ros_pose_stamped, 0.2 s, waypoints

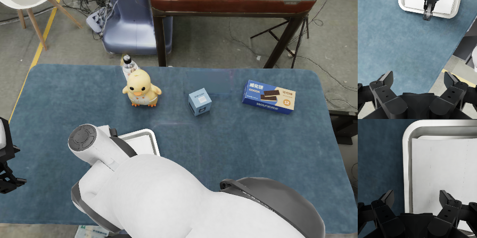R 354 207 63, 1 2 -100, 32 -95 -1, 75. L 293 394 303, 2 -2 -100, -88 -47 0, 85. Camera 197 -29 866, 40 1 -92, 4 -100 0
right_pose: {position: {x: 0.3539, y: 0.2068, z: 0.0631}, orientation: {x: -0.987, y: -0.161, z: -0.008, w: 0.007}}
right_gripper: {position: 0.0752}
left_pose: {position: {x: 0.2929, y: 0.3940, z: 0.3026}, orientation: {x: 0.858, y: -0.513, z: 0.011, w: 0.004}}
left_gripper: {position: 0.0850}

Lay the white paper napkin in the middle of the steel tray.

right_pose: {position: {x: 0.3494, y: 0.2002, z: 0.1391}, orientation: {x: -0.987, y: -0.161, z: -0.002, w: -0.002}}
right_gripper: {position: 0.0846}
left_pose: {position: {x: 0.2930, y: 0.3940, z: 0.3026}, orientation: {x: 0.858, y: -0.513, z: 0.011, w: 0.005}}
